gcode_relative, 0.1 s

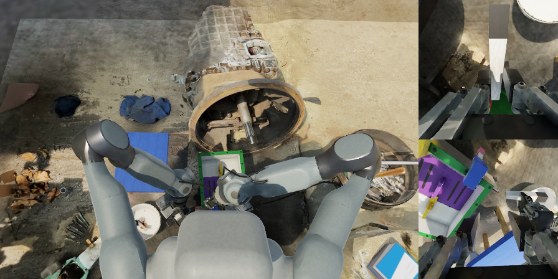R 275 34 301, 8 34 -94, -72 67 18, 40. L 238 149 176, -20 4 -98, 75 64 -13, 16. Camera 7 17 1583, 38 1 -93, 2 -100 -1

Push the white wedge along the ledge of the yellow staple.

T1 G91 G1 X0.0 Y0.0 Z0.0 A0.0 B0.0 C0.0 S40.2
T2 G91 G1 X2.0 Y1.3 Z2.5 A1.1 B0.1 C3.4 S0.0
